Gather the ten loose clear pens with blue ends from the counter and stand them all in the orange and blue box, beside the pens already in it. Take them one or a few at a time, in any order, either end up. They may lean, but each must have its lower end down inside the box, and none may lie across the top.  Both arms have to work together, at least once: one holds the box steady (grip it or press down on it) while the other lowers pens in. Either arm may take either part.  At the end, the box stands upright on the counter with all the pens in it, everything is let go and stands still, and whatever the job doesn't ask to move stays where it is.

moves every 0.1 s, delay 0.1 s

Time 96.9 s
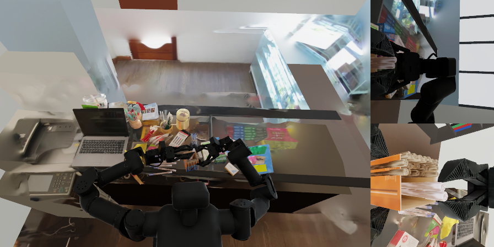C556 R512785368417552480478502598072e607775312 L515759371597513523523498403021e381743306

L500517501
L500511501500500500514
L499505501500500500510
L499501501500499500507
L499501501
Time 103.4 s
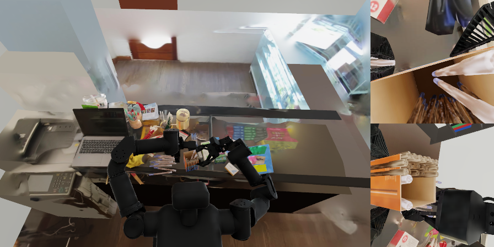C556 R512785368417552480478502598072e607775312 L490803375510599497497498400010e423712338

L499482502
L500488502
L500494502
L500498501
L500498501
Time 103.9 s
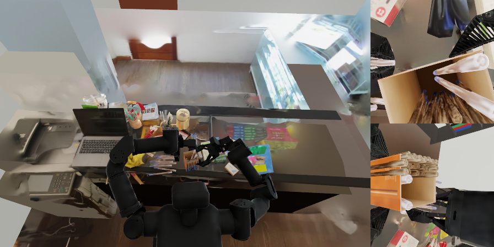C556 R512785368417552480478502598072e607775312 L490799376510599497497498400010e422709337

L500498501
L500498501
L500498501
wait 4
L504482501500498496500e493495495
L511435502501493485500e476482483
L517379499503490472500e457471466
L515343490506492465500e447468452
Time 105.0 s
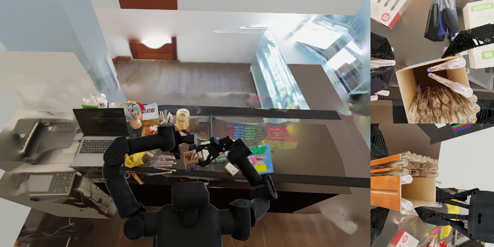C556 R512785368417552480478502598072e607775312 L492782374524597497503496400010e416706333

L507399493506496478500e468482469
L501414486506499482500e475488472
L499430477503500484500e479492475
L498450491505500490500e486494483
L500489498
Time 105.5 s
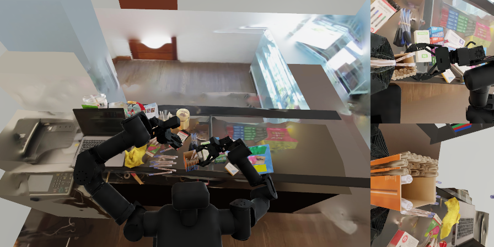C556 R512785368417552480478502598072e607775312 L495733367559581506507502400010e400697317

L500501501
hold
hold
L506500502500498493500
L513499502501497486500
L514501501501497483500
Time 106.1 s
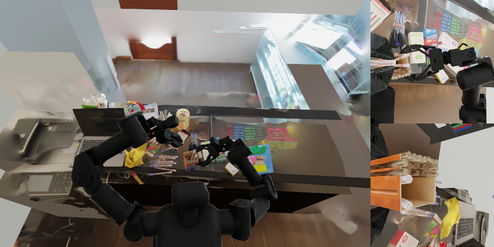C556 R512785368417552480478502598072e607775312 L497731367565576508509503400010e397699316

L513502501501497483500
L513502501501497483500
L513502500501497483500
L514503499500497483500
L514504500500497483500
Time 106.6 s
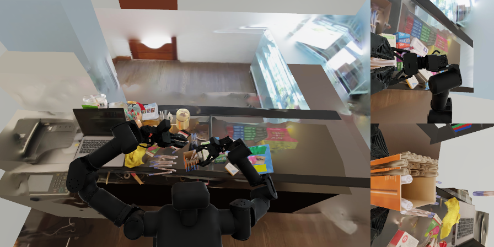C556 R512785368417552480478502598072e607775312 L505729369584551515516503401010e387713312

L514504500501497484500
L513504499500497484500
L514504498500498483500
L514506500500498483500
L510513499499498489500
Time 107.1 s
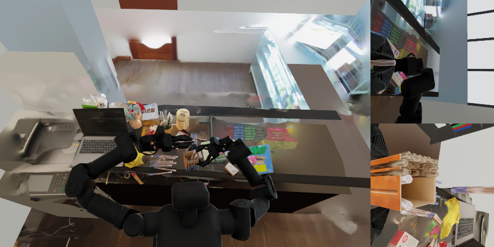C556 R512785368417552480478502598072e607775312 L512727370595522522522500402010e382725308

L506517498499499493500
L503517498499500497500
L501520498
L501516499
L501517499
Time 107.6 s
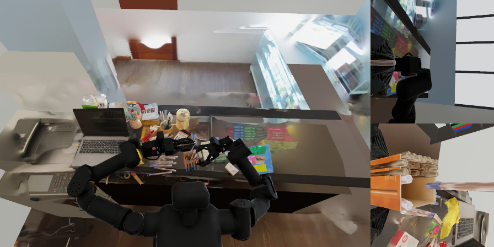C556 R512785368417552480478502598072e607775312 L514734370596514523523498403010e381732307

L501517499
L500517499
L500517499
L501517498
L501517498
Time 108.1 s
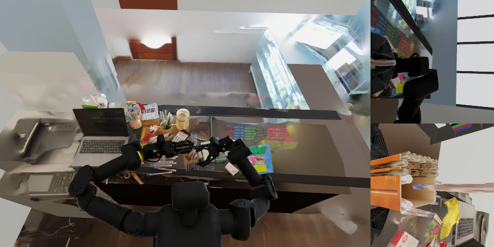C556 R512785368417552480478502598072e607775312 L514741370596514523523498403010e380734306

L501517498
L501517498
L501517498
L500516499
L500516499
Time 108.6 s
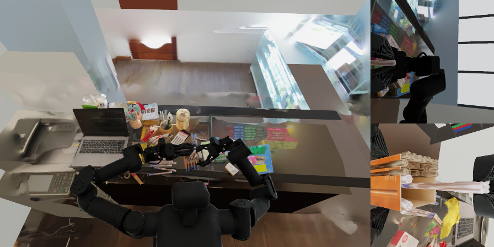C556 R512785368417552480478502598072e607775312 L515749370596514523523498403010e380737306

L501517499
L501517499
L500517499
L500517500
L500517500
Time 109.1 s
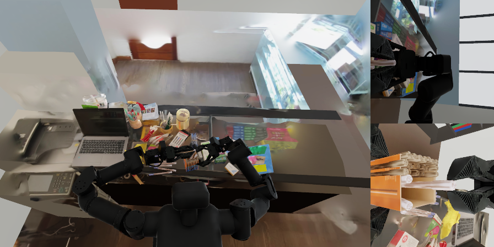C556 R512785368417552480478502598072e607775312 L515756369596514523523498403010e381740306

L501517500
L500517500
L500517500
L500511500500500500509
L501505499500500500509
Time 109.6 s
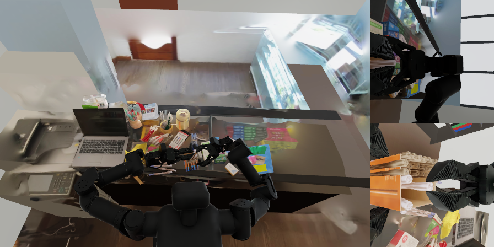C556 R512785368417552480478502598072e607775312 L515763369596514523523498403011e381742306

L500501499500500500507
hold
hold
hold
hold
